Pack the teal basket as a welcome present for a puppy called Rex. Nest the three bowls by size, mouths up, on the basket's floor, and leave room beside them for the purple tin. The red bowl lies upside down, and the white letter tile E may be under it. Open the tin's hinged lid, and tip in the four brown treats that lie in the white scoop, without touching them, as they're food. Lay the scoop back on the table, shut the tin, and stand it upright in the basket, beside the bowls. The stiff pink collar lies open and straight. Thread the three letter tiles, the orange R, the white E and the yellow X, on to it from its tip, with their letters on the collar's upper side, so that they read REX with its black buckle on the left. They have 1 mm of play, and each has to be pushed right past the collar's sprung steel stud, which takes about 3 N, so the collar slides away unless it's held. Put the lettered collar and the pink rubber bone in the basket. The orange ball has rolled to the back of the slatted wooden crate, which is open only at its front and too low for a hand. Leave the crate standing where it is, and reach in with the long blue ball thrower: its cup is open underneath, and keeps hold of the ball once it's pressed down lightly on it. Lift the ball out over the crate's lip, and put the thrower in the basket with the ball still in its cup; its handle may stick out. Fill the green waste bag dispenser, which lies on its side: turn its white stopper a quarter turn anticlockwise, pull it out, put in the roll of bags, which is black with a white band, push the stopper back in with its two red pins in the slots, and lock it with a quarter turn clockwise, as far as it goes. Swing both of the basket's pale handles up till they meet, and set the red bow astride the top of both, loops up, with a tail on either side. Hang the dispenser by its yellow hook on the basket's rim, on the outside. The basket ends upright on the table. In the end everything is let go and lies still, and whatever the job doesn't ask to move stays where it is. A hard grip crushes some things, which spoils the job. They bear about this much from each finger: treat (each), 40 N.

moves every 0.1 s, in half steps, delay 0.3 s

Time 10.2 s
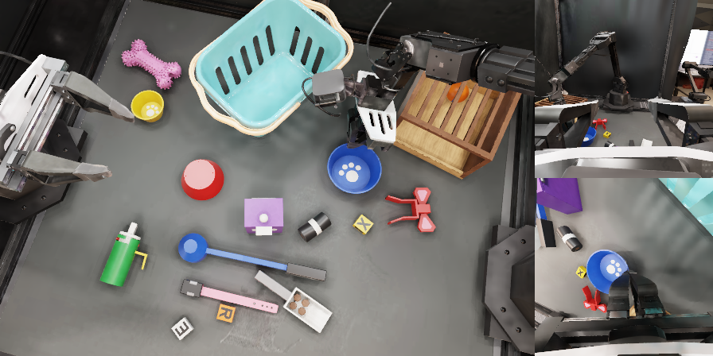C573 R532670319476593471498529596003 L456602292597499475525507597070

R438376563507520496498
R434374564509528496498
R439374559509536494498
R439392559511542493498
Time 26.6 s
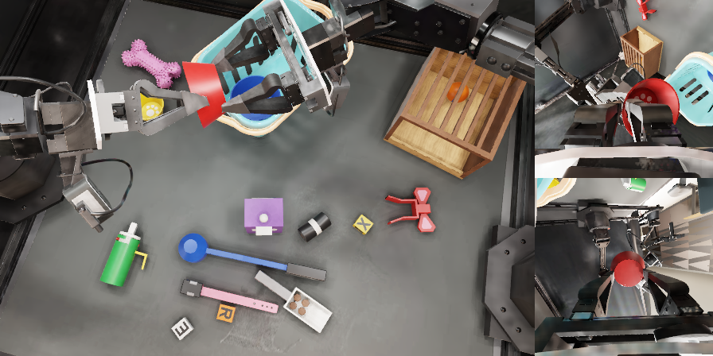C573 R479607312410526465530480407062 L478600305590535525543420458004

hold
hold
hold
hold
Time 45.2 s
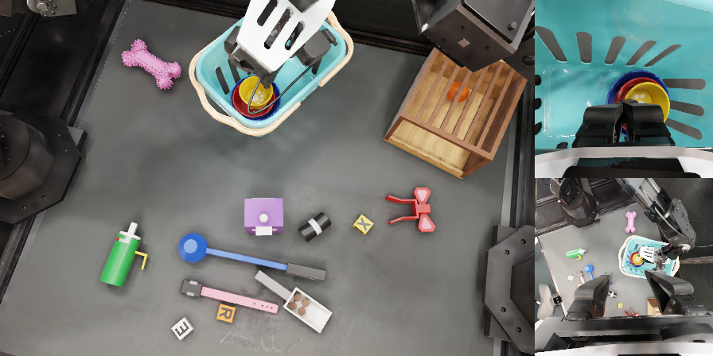C573 R490599322456586523547501588070 L494668347500593464567526570003

L496504501
hold
L496498501
L498494500
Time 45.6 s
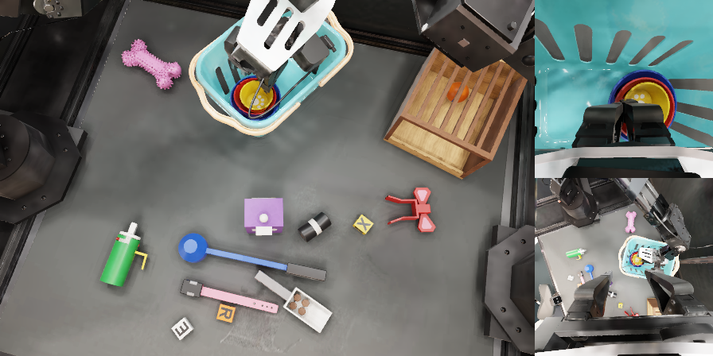C573 R490599322456586523547501588070 L494671347500593464567526570003

L498494500
L498494500
L500492502
L500492502
L500492502
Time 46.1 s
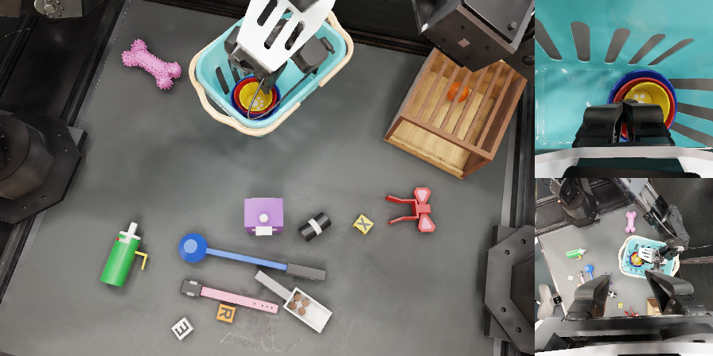C573 R490599322456586523547501588070 L494671347500593464567527569003

L500492502
L500492502
L500494502
hold
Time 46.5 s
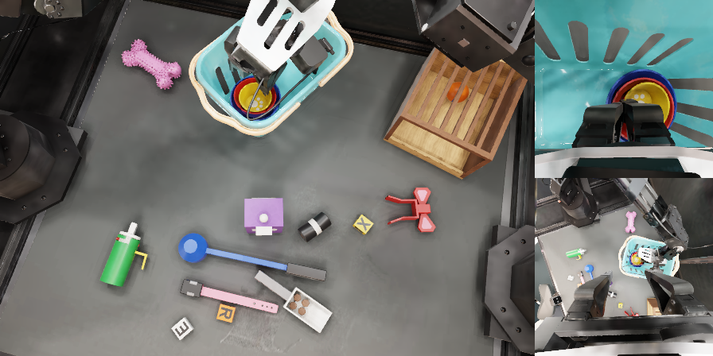C573 R490599322456586523547501588070 L494671346500593464567527569003

hold
hold
hold
hold
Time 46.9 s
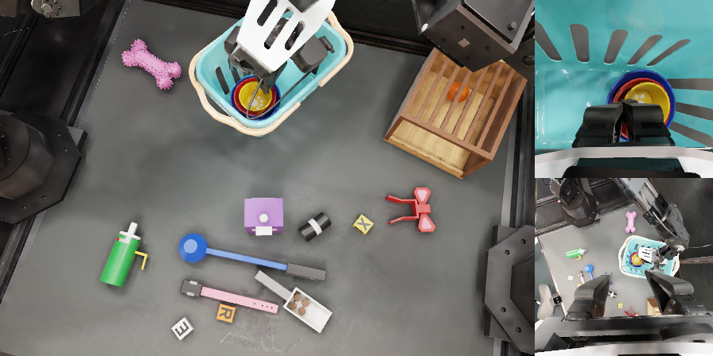C573 R490599322456586523547501588070 L494670347501593464567526569003

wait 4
R499518486508488488464 L500500500500500500514
R496532474515476476464 L502500500500500500512
R493556450522458460477 L501480504500500500509
R489572433526448451495 L500458508
R492570426529444446500 L500424516502494502500
R494564430529444446500 L497402523504490501500
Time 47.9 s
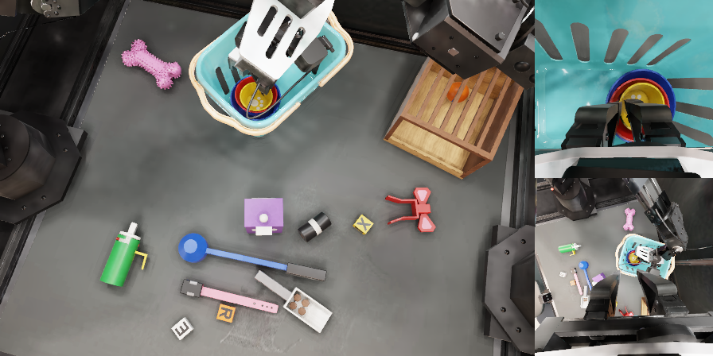C573 R491603321463589526536488592035 L493670347501593464567526569013

R502560434529444444500 L486386530511472504500
R504560438530444444500 L474384530518456508500
R505564439530444444500 L460386533523440509500
R504568436531444446500 L450394532525432509500
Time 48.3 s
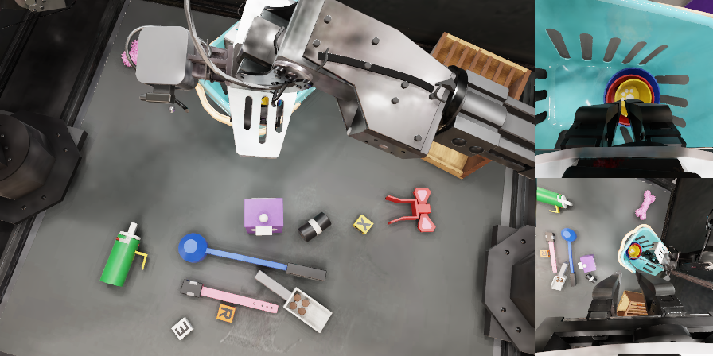C573 R490614309483593533495466594035 L492655349501594466561527574013

R506572437530444444500 L441418530522426507500
R506576437532442444500 L436440527522424505500
R507582439532442444500 L437474529521424503500
R507586439532442444500 L439498528521426501500
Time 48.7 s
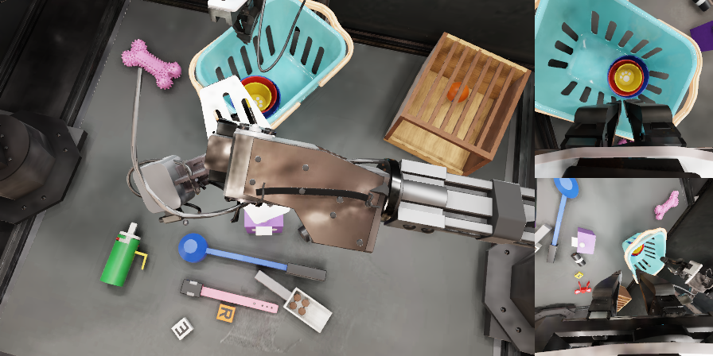C573 R491625299499588547451458577035 L484636354508598481524517596013

R507582441533440445500 L436526527520426500500
R510576442533440445500 L432542526520426496500
R512568442533438447500 L441544521516442496500
R514566444533438447500 L456538516511458495500
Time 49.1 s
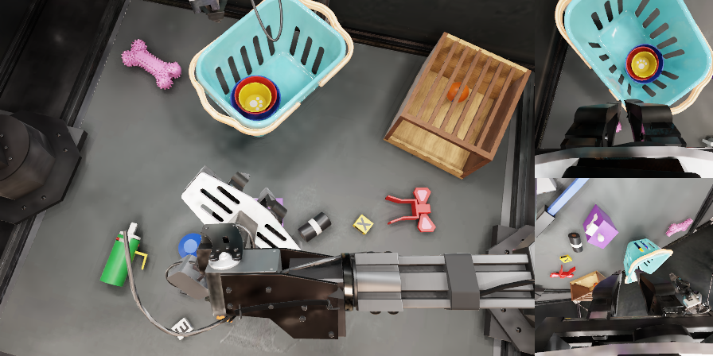C573 R492640289507576565416470545035 L472632358513599498476505597013

R512548454526452459500 L477528509506478499500
R511536467520464469500 L492518508504492501500
R509516484513480483500 L499514506
R505508495508492490500 L499512506
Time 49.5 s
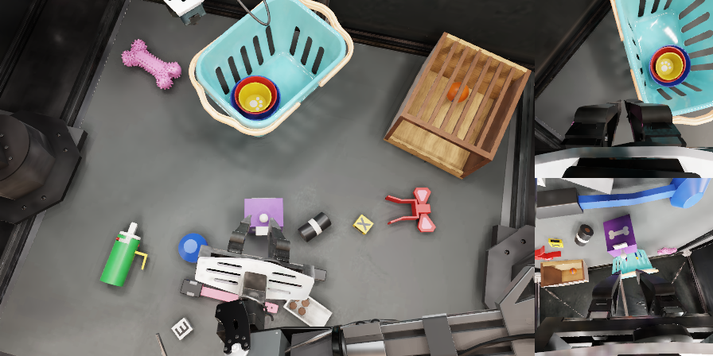C573 R493651279502562579401492508035 L464637360516598509450500586013

R503502497505496495500 L501514506
R503502497503498495500 L501512506
R503500497 L503512503
R503498495 L500512502
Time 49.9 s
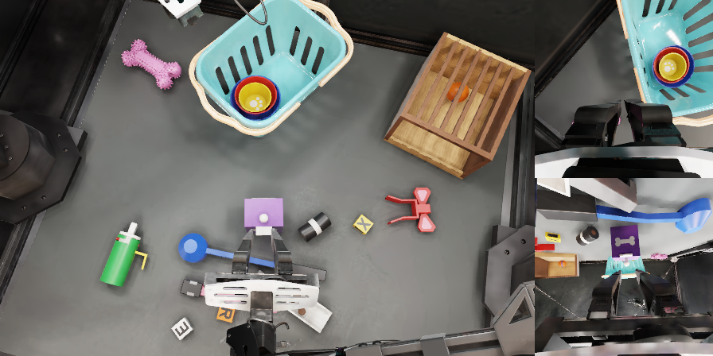C573 R494654278500558581400498501035 L463637360516598510449500586013

R503498495 L500508502
L502504500
L500504500
hold
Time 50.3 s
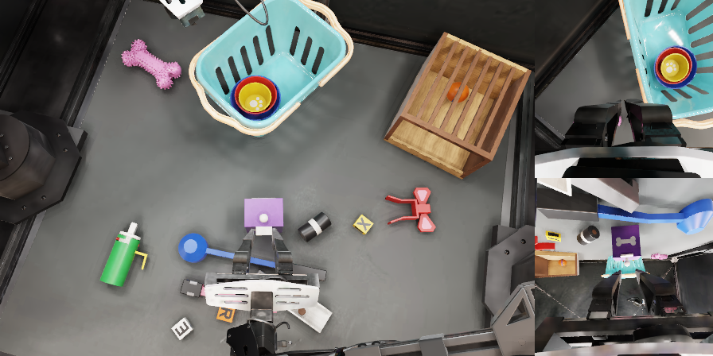C573 R494653278500558582400499501035 L463638361515598510449499586013

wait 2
R500516520
R499530539500496500500
R499530543
R501522541
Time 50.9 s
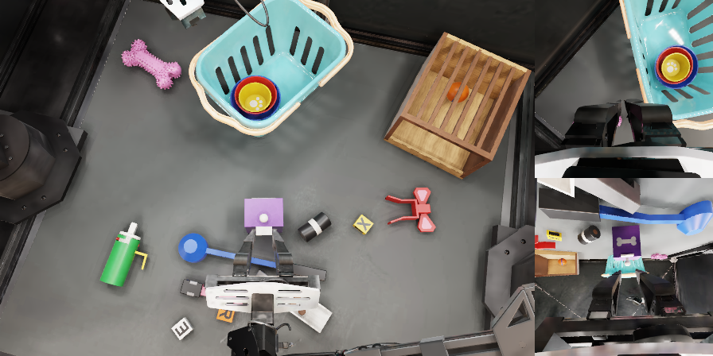C573 R494654278500557582400500500035 L463638361515598510449499586013

R502516534
R502516528
R500510520
R502506516
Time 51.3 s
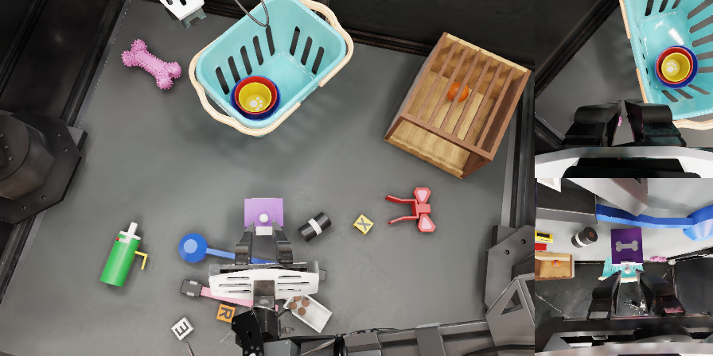C573 R494658283498557582400501497035 L463638361515598510449499586013

R501504512
R501502512
R501502512
R502500508
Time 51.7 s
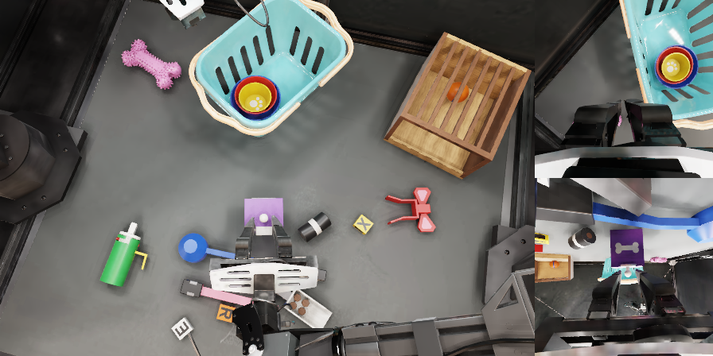C573 R494659284498557582400501497035 L463638361515598510449499586013

R501500504
hold
hold
R500500502500500500466
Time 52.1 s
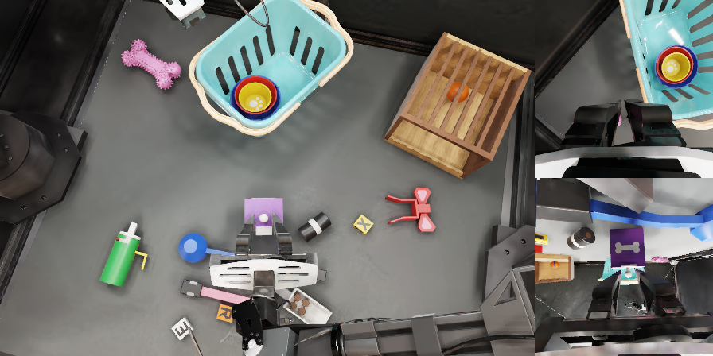C573 R494659285498557582400500498035 L463638361515598510449499586013

R500500500500500500466
R502500500500502500480
R500500500500500500488
R500498500500500500488
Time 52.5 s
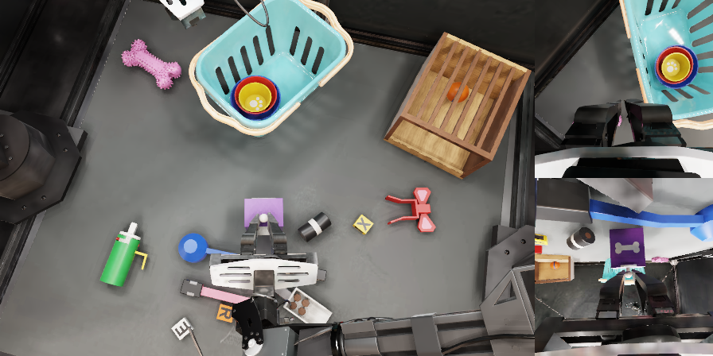C573 R494659285498557582400500498013 L463638361515598510449499586013

R500500500500500500488
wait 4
R500498502490500500490
R501494504479500499490
R501490506465502500490
R501488506457502499490
R499490506451502501490
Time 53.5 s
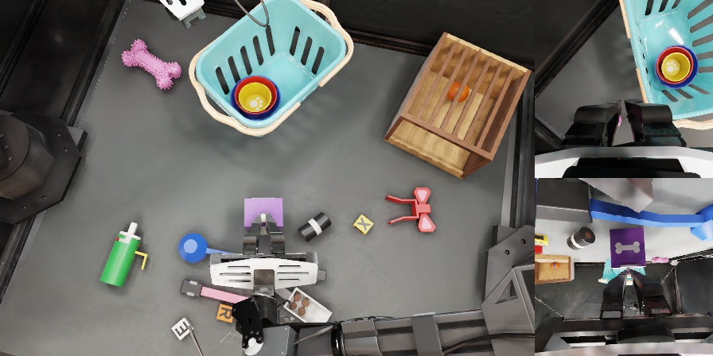C573 R494659285498560580400501498013 L463638361515598510449499586013

R499488504449502503490
R497490505449502503490
R497490505449502503490
R496492501449502501490
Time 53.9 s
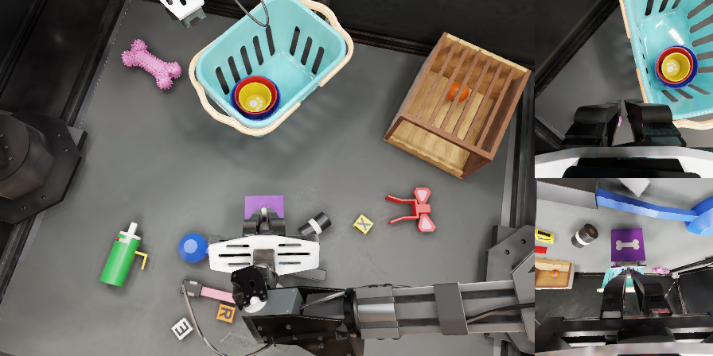C573 R494657287499579561400501497013 L463638361515598510449499586013

R496490501449504501490
R496490501449504501490
R496492499447502502490
R496492501449502503490
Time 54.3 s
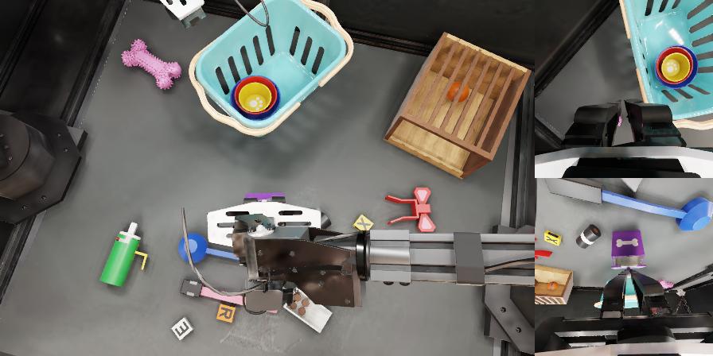C573 R494656290500593536400501498013 L463638361515598510449499586013

R495494503449502501490
R493494506449502501490
R493498506449502501490
R493498506449502501490
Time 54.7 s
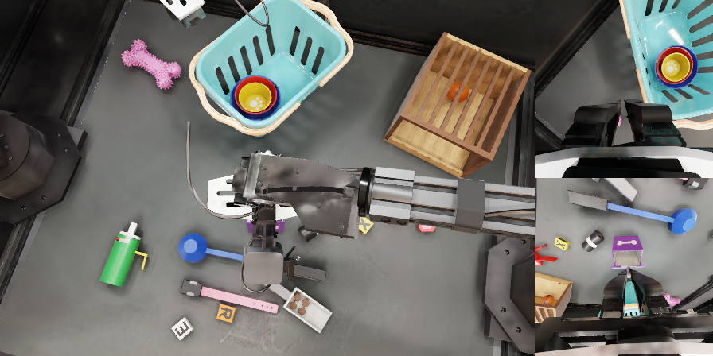C573 R495655291501600507400501498013 L463638361515598510449499586013

R495500505451502501490
R495500503449500501490
R493500504449500501490
R493502504449500501490
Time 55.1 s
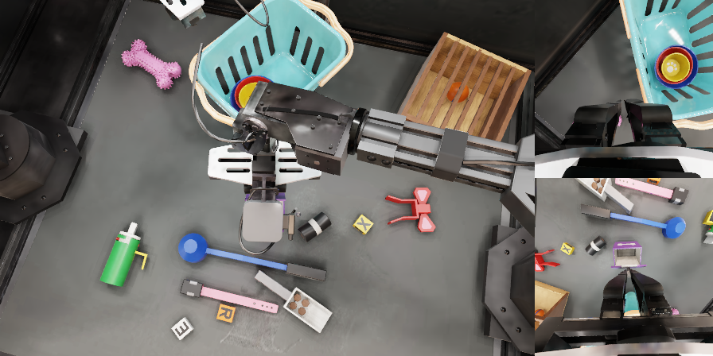C573 R495655294501598478400500498013 L463638361515598510449499586013

R495504503451500501490
R494504499461498501490
R493504497471498500490
R493502497484500502490
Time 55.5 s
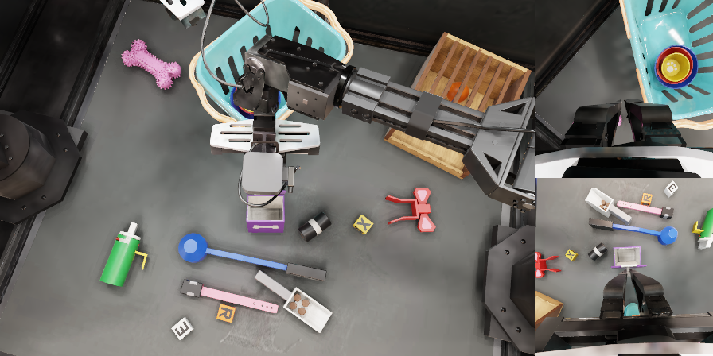C573 R495655296501587451400500499013 L463638361515598510449499586013

R494502493492498500490
R494502493
R494502491
R494502493
